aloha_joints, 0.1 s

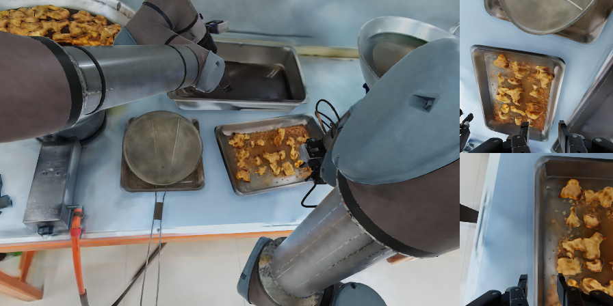R joints 54 -89 141 -148 -84 45, 394 -397 125, 13 1 -99, 98 16 13, 38. L joints 52 -57 85 -139 -117 30, 606 -152 261, -2 -56 -83, 95 24 -19, 38. Camera -9 6 829, 55 -21 -81, -12 -98 17
[0.908, -0.997, 1.478, -2.427, -2.037, 0.523, 0.43, 0.942, -1.551, 2.469, -2.590, -1.472, 0.792, 0.44]

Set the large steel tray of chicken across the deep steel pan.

[0.890, -0.964, 1.467, -2.461, -2.031, 0.517, 0.44, 0.946, -1.518, 2.481, -2.635, -1.473, 0.796, 0.43]
